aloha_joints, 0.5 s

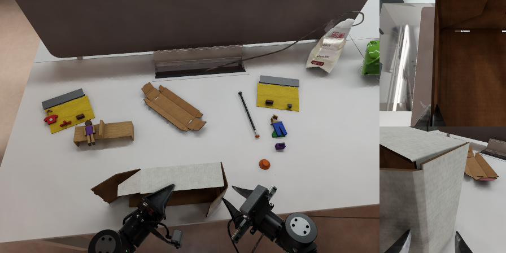R joints 19 95 16 68 -23 -5, 327 -118 97, 71 67 -21, 68 -73 -1, 40. L joints -35 99 25 76 7 93, 334 38 159, 73 -68 1, 1 0 -100, 3. Camera 164 0 748, 51 -3 -86, -6 -100 0
[-0.603, 1.729, 0.432, 1.319, 0.121, 1.621, 0.03, 0.328, 1.666, 0.274, 1.189, -0.408, -0.087, 0.46]

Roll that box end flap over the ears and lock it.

[-0.602, 1.725, 0.432, 1.308, 0.112, 1.619, 0.00, 0.513, 1.728, 0.334, 1.210, -0.146, -0.034, 0.55]
